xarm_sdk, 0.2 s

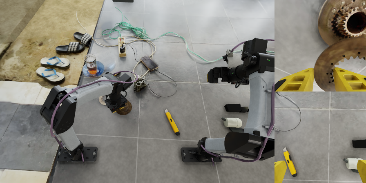R 272 -367 311, 45 0 -89, -1 -100 -1, 94. L 225 124 84, -4 1 -100, 53 -85 -3, 25. Camera -146 23 861, 53 -1 -85, 0 -100 2
right.set_servo_cartesian([272.1, -367.0, 310.6, -179.4, -26.9, -1.0])
right.set_gripper_position(850)
left.set_servo_cartesian([225.3, 123.9, 84.4, -178.3, 1.4, 31.8])
left.set_gripper_position(228)

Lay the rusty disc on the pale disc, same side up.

right.set_servo_cartesian([272.2, -366.9, 310.7, -179.4, -26.9, -1.0])
left.set_servo_cartesian([252.3, 161.7, 98.4, -179.2, 0.9, 32.7])
left.set_gripper_position(0)
